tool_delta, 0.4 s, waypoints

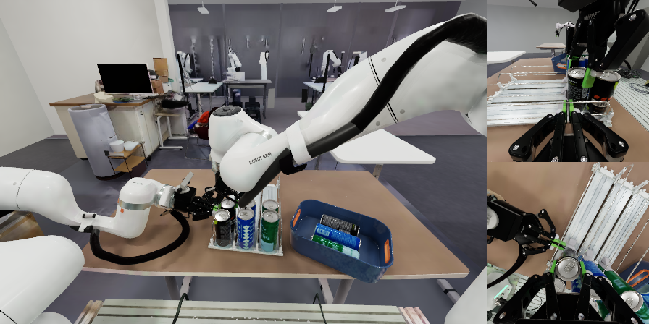R -54 448 528, -5 98 20, 96 -1 29, 54. L -88 504 560, 96 21 -16, -16 0 -99, 5. Camera 569, 0 47 88, 100 1 0

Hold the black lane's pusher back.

R499498500500500500460 L500497500500500500497
